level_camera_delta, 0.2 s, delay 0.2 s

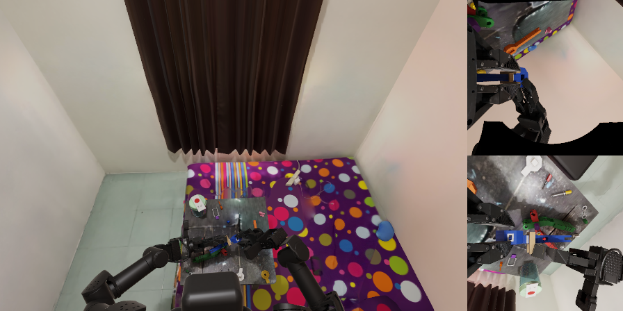R 51 1166 451, -60 76 25, -43 -57 70, 27. L -19 1168 451, 97 3 24, 17 -81 -56, 25. Camera 1335, 2 76 65, 100 -2 0

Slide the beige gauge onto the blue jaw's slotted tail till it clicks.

R500500500500500500473 L500499500500500499515
